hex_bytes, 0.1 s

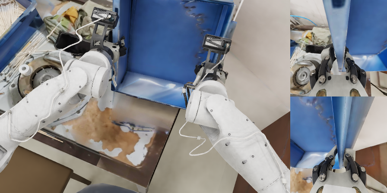R 201 759 412, 21 54 82, 97 1 -25, 12. L -88 754 494, 23 53 82, 96 1 -28, 21. Camera 996, 0 93 37, 100 0 0

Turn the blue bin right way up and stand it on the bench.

7E67EE7EE7F772E809FFF7ED7EE7FA7F7731800FFF
